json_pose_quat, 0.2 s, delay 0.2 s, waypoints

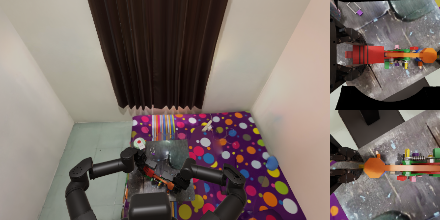R 307 -158 57, 4 6 -100, 88 -47 1, 16. L 424 65 103, -5 -16 -99, -89 46 -3, 48. Camera -40 -46 1335, 65 -2 -76, 0 -100 2
{"right": {"position": [0.307, -0.158, 0.057], "rotation": [0.016, -0.857, -0.514, -0.033], "gripper": 0.016}, "left": {"position": [0.424, 0.065, 0.103], "rotation": [0.065, 0.519, -0.851, 0.055], "gripper": 0.048}}

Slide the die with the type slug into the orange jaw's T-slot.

{"right": {"position": [0.311, -0.151, 0.058], "rotation": [0.016, -0.857, -0.514, -0.034], "gripper": 0.000}, "left": {"position": [0.425, 0.065, 0.104], "rotation": [0.066, 0.518, -0.851, 0.054], "gripper": 0.002}}
